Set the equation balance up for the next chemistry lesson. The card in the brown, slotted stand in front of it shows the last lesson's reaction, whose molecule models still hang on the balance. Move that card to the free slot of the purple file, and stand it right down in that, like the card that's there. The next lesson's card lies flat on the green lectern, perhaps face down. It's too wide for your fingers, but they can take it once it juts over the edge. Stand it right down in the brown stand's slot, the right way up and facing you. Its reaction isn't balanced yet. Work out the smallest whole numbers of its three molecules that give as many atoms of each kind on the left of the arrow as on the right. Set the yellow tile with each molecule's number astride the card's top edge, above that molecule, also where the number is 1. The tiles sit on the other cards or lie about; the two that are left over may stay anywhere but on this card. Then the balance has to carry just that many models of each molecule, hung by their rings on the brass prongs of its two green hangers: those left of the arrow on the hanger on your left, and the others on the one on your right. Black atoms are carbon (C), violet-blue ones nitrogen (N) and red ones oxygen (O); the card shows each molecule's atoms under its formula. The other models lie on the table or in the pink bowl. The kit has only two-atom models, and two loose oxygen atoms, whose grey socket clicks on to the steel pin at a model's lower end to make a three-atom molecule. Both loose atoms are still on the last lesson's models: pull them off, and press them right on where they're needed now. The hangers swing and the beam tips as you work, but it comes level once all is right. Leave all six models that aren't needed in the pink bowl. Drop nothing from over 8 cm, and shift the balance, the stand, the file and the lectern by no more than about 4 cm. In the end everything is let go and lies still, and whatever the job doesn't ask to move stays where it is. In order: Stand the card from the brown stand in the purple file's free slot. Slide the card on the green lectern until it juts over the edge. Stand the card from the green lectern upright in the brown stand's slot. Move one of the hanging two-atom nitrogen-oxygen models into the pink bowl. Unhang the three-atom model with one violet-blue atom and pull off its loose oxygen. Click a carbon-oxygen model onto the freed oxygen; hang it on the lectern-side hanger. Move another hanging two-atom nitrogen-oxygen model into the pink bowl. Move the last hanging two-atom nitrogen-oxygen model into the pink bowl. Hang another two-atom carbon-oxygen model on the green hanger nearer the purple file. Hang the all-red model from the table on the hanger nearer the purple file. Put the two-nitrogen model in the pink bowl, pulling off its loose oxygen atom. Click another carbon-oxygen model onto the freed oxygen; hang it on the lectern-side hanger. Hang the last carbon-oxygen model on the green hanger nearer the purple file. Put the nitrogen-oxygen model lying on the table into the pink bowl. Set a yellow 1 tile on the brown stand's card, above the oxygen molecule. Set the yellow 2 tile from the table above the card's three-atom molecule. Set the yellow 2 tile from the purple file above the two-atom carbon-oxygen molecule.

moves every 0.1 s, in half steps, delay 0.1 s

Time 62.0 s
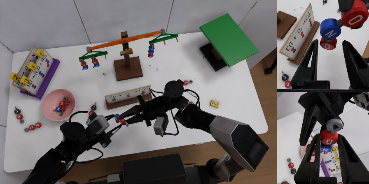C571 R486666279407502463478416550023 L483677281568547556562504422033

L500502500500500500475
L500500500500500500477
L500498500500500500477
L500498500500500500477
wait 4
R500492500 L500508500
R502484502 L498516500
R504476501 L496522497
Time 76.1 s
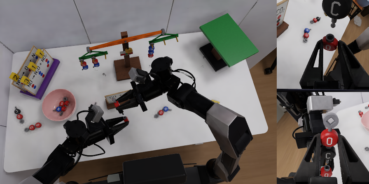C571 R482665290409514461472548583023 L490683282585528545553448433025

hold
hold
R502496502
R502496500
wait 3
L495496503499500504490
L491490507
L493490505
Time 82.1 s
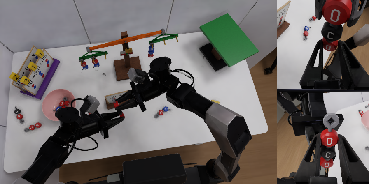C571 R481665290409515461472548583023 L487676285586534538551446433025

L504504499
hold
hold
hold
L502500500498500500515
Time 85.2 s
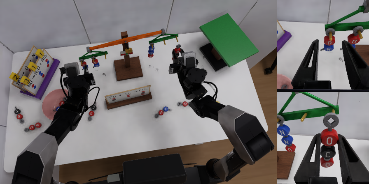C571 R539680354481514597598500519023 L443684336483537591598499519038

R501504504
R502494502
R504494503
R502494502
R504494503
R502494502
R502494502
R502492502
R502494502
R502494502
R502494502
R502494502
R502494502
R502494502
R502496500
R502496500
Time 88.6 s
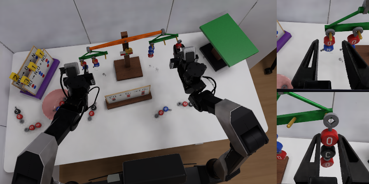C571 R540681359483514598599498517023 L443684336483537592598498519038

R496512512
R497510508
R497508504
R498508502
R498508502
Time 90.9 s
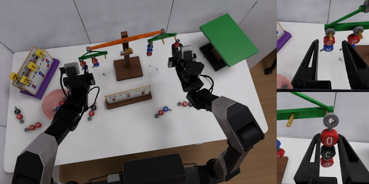C571 R539684361483514598598498517023 L443684336483537592598498519038

R500504498
R500504498
R500504498
R498504498
R498504498
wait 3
R501496490
R504490484500502502490
R507484481
R507478479500502502490
R507474479
R505474479500502502490
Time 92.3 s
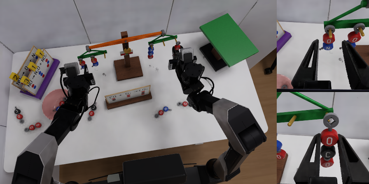C571 R540684358484516597599498516023 L443684336483537592598498519038

R504480484
R499486492
R501490496
R501492496
R500494498
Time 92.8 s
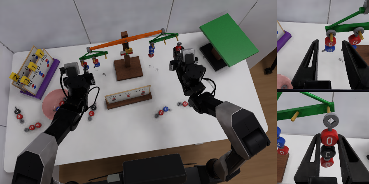C571 R540682356485517597599498515023 L443684336483537592598498519038

R500494498
R500494498
R500494498
R500494498
R500494498
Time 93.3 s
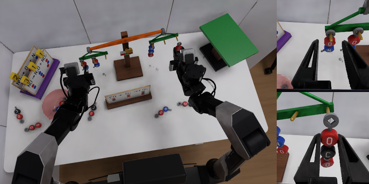C571 R540682356485517597599498515023 L443684336483537592598498519038

R500494498
R500494498
R500494498
R500494498
R500496498
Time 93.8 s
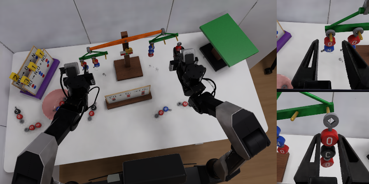C571 R540682356485517597599498515023 L443684336483537592598498519038

hold
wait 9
R499508504
R499516510
R499516510
R500516514
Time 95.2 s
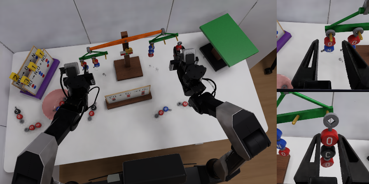C571 R540680356485515598599499515023 L443684336483537592598498519038

R500516516
R497512518
R497508520
R497508520
R497510520
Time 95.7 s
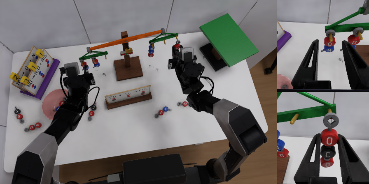C571 R539682359485515598599499515023 L443684336483537592598498519038

R500510516
R501508510
R501506506
R501504504
R501502504
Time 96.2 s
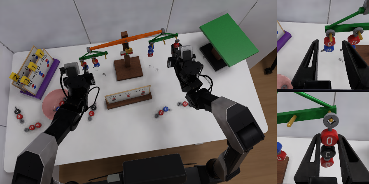C571 R538683361485516598599499515023 L443684336483537592598498519038

R501504504
R501504504
R501504504
R501504504
R501504504
R502504502
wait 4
R499498510
R495494519
R495494518502500500515
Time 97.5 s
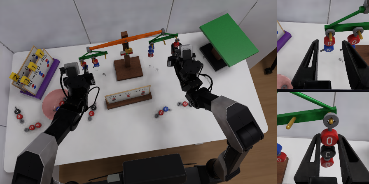C571 R538683362485516598599499515023 L443684336483537592598498519038

R499498508502500500515
R500500502500500500513
hold
hold
hold
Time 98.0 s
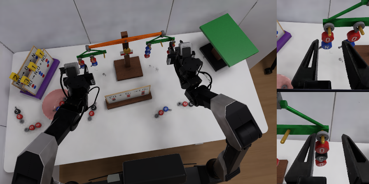C571 R538683364485515598599499515037 L443684336483537592598498519038

hold
R502496484
R504496472
R503496466
R502488476
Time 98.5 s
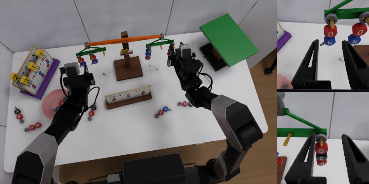C571 R539684362485517597599498515037 L443684336483537592598498519038

R499488480
R501492480
R501496478
R501494480
R501492480
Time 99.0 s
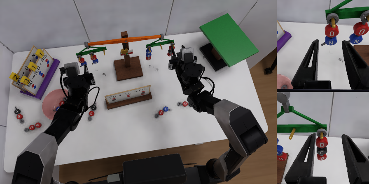C571 R540683358485517597599498515037 L443684336483537592598498519038

R501492480
R500494484
R497496490
R499498494
R499498496
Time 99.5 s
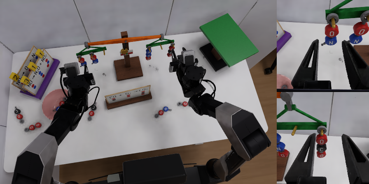C571 R540682355485516598599498515037 L443684336483537592598498519038

R499498496
R499498496
R499498496
R499498496
hold
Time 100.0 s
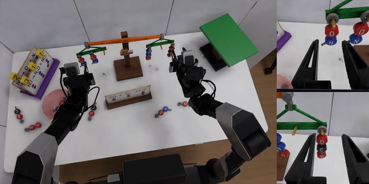C571 R540682355485516598599498515037 L443684336483537592598498519038

hold
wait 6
L503506521501498496500
L502510541499496490500
L499518546499498492500
L494522542
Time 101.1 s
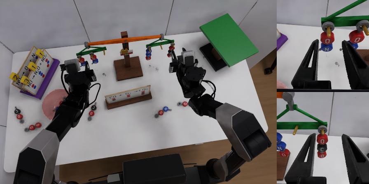C571 R540682355485516598599498515037 L444683340484536592598494519038

L493514523
L494504511
L497502504498500500462
L498500502500500500462
L498500500500500500476
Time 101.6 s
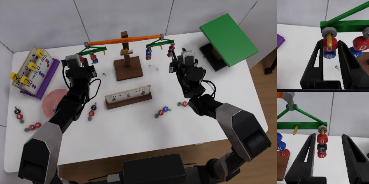C571 R540682355485516598599498515037 L444686344484537592598494519024

L496502499500498500478
L496504499500498500478
L498502500500500500478
L500498486
L504494470
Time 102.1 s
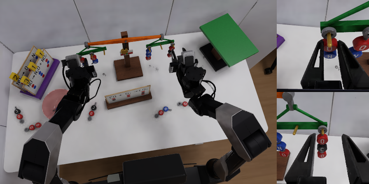C571 R540682355485516598599498515037 L444686344485537592598494519023

L505492464
L507492469
L504494474
L502498484
L502498486
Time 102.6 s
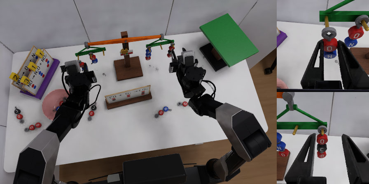C571 R540682355485516598599498515037 L445684338484536592598494519023

L502500486
L502498484
L502496484
L502496484
L502498488
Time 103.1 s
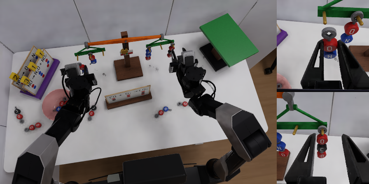C571 R540682355485516598599498515037 L445683335484536592598494519023

L501500494
hold
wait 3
L463522474482494510490
L428542453467490517490
L405548442463488519490
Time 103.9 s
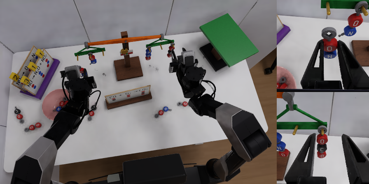C571 R540682355485516598599498515037 L442686331482543589598499521023

L402546441463486519490
L404548439461488519490
L406548440461488521490
L407550442463488519490
L409554444465488519490
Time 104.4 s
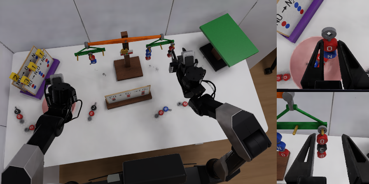C571 R540682355485516598599498515037 L420698316465564568594524526023

L433564460476490513490
L459576476485492506490
L483582489492496503490
L493586495
L497554495498500502518
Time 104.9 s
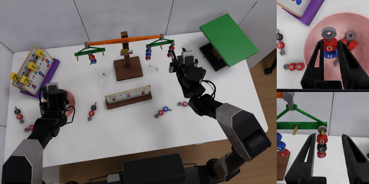C571 R540682355485516598599498515037 L409714310456570556590535527023

L497522495498500502518
L498502500500500500515
L497496504
L498498502
L498498502
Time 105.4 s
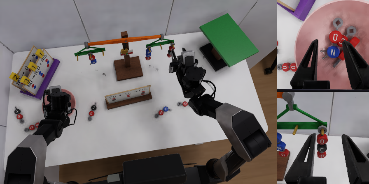C571 R540682355485516598599498515037 L409719309455571554590536527039

hold
L498466502
L498436502
L514412516510502497500
L530412527515504496500
L568426544525508492500
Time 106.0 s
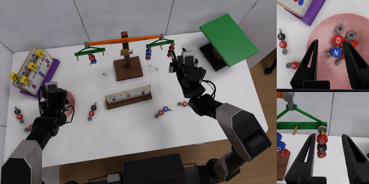C571 R540682355485516598599498515037 L410708310456570556590535527039

L598436561534510487500
L613444569537512485500
L615446571537514485500
L615448569537514485500
L613448567537512485500
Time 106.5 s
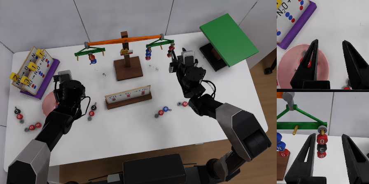C571 R540682355485516598599498515037 L433692324469555577595516527039

L613448567537512485500
L615450567535512485500
L573472543522508491500
L530492517507504497500
hold
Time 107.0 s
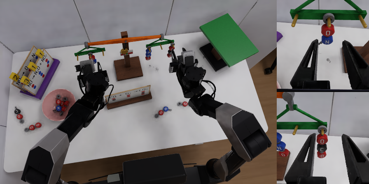C571 R540682355485516598599498515037 L456682338481536591598499521039

hold
hold
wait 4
L493506523500498498500
L487512545499496496500
L487520551
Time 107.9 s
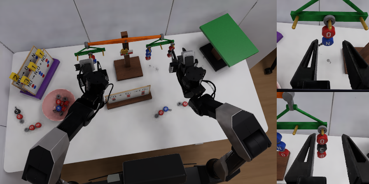C571 R540682355485516598599498515037 L455681340480536591597498522039

L489524545
L494514525
L499506510
L502502500500500500461
L502500500500500500461
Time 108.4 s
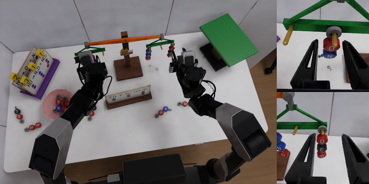C571 R540682355485516598599498515037 L453685347479538590597497524033

L502500500500500500475
L504500501500500500478
L504500501500500500478
L502500500500500500478
L504496486
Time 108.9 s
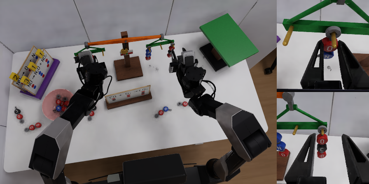C571 R540682355485516598599498515037 L453685347479537590597497524023

L508492471
L511490463
L511488467
L508492473
L506494485
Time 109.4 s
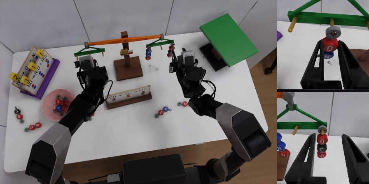C571 R540682355485516598599498515037 L454684341478538590597498525023

L506496487
L506498487
L507498483
L507496483
L507496483
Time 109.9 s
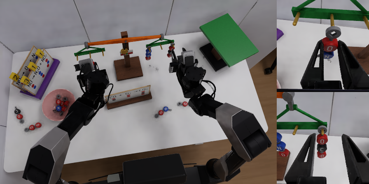C571 R540682355485516598599498515037 L455683338478537590597497525023

L506496489
L505500493
L503502496
hold
hold
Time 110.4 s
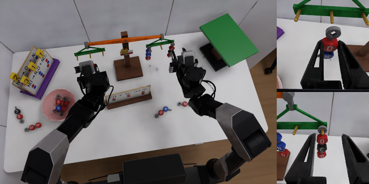C571 R540682355485516598599498515037 L455682336478538590597498524023

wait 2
R509526477488480486500 L465522475483500504490
R519552454476460472500 L426542451465498507490
R539560441470456467500 L400550439456492510490
R547550442472456468500 L396548438458492510490
R547550442472456468500 L400552439456494510490
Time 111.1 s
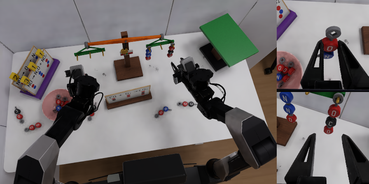C571 R541693345463537585588486545037 L443690327475556579596508525023

R545552444472458468500 L398552439456492510490
R542554446470458467500 L400550439456492510490
R540554447470458467500 L400552437456492510490
R540556449470458467500 L418564450465494507490
R538560449468456467500 L439574463473494504490
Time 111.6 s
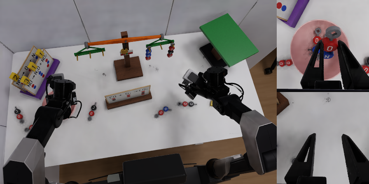C571 R549708329449569552554479581037 L420703312466578553594526524023

R536566449466456467500 L469584479486498502490
R534570446464456466500 L487588492
R532570444464454466500 L497558495496500499518
R532570444464454466500 L499524496496500499518
R519546468477474478500 L500478502500500500515
